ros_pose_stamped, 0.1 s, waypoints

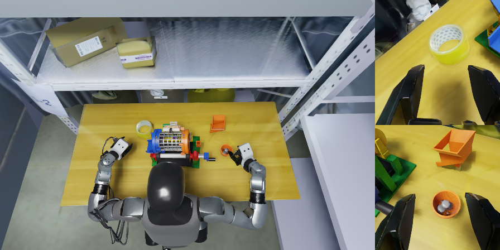R 275 -283 177, 77 40 -51, 44 -90 -3, 49. L 329 243 141, 81 -36 -46, -54 -76 -36, 45. Camera -82 -38 1116, 46 -2 -89, 0 -100 2
right_pose: {position: {x: 0.2755, y: -0.2825, z: 0.1768}, orientation: {x: -0.847, y: -0.188, z: -0.480, w: 0.127}}
right_gripper: {position: 0.0491}
left_pose: {position: {x: 0.3289, y: 0.2433, z: 0.1415}, orientation: {x: -0.781, y: 0.346, z: -0.521, w: 0.002}}
left_gripper: {position: 0.0454}

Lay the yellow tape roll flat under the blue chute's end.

right_pose: {position: {x: 0.2755, y: -0.2832, z: 0.1765}, orientation: {x: -0.848, y: -0.187, z: -0.480, w: 0.123}}
right_gripper: {position: 0.0495}
left_pose: {position: {x: 0.3498, y: 0.2550, z: 0.1300}, orientation: {x: -0.856, y: 0.194, z: -0.479, w: 0.022}}
left_gripper: {position: 0.0458}
